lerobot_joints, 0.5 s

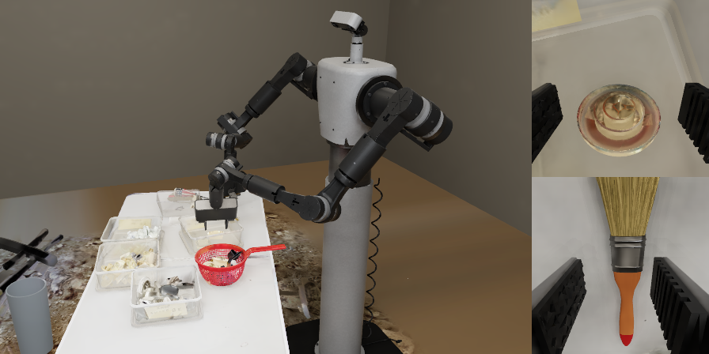R joints -52 71 36 -98 36 112 -48, 411 -239 41, 3 -16 -99, 98 21 -1, 38. L joints -124 -101 146 -69 -46 74 46, 508 -52 58, -11 -54 -83, -98 20 1, 69. Camera 944 1676 893, -32 -88 -34, -94 34 0
{"right_j1.pos": -51.6, "right_j2.pos": 71.5, "right_j3.pos": 36.3, "right_j4.pos": -98.0, "right_j5.pos": 35.7, "right_j6.pos": 112.0, "right_j7.pos": -47.7, "right_grip.pos": 47, "left_j1.pos": -124.0, "left_j2.pos": -100.8, "left_j3.pos": 146.2, "left_j4.pos": -69.4, "left_j5.pos": -46.3, "left_j6.pos": 73.7, "left_j7.pos": 46.4, "left_grip.pos": 86}

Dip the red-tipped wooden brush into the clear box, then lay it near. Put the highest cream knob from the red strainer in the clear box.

{"right_j1.pos": -47.8, "right_j2.pos": 71.5, "right_j3.pos": 38.9, "right_j4.pos": -103.1, "right_j5.pos": 39.6, "right_j6.pos": 119.0, "right_j7.pos": -45.6, "right_grip.pos": 45, "left_j1.pos": -126.5, "left_j2.pos": -97.1, "left_j3.pos": 145.1, "left_j4.pos": -79.2, "left_j5.pos": -48.9, "left_j6.pos": 80.3, "left_j7.pos": 41.8, "left_grip.pos": 85}
